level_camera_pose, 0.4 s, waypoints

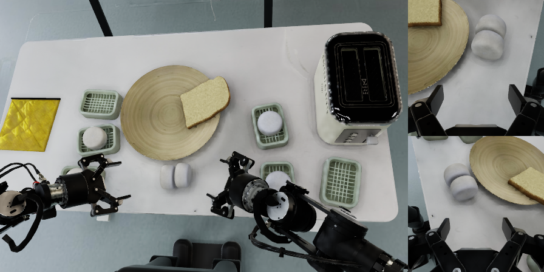R -87 780 155, -59 71 39, 40 -16 90, 87. L -324 775 157, 60 74 30, 30 14 -94, 86. Camera 863, -14 94 32, 99 15 0
R478695289441571539540484590087 L419694289560574530530514406086

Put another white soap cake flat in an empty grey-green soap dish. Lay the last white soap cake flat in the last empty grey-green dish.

R461697292431569520508479597087 L438697292572569509492521403087
